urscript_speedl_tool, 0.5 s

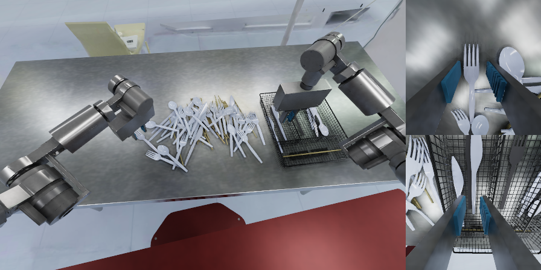R 302 587 412, 0 100 -1, 99 0 14, 21. L -252 634 383, -15 98 14, 66 0 75, 37. Base. Head -11 60. Camera 657, -1 86 51, 100 1 0

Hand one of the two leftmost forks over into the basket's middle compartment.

speedl(in_tool([0.001, 0.000, -0.022, 0.00, 0.01, 0.00]), a=5) # right
rq_move(186) # right
speedl(in_tool([0.001, 0.001, 0.018, 0.00, 0.01, 0.00]), a=5) # left
rq_move(255) # left
set_base([0.000, 0.000, 0.000])
set_head([0.00, 0.00])
